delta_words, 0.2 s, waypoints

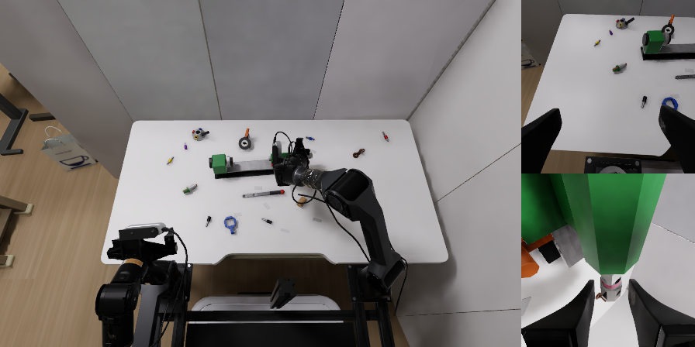R 171 933 552, 45 62 65, -6 -70 71, 34. L -288 767 215, -4 64 77, 100 -2 7, 100. Camera 1012, 0 89 46, 100 0 0

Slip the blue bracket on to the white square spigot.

R tipaway 0 open 1 L right 0 close 2
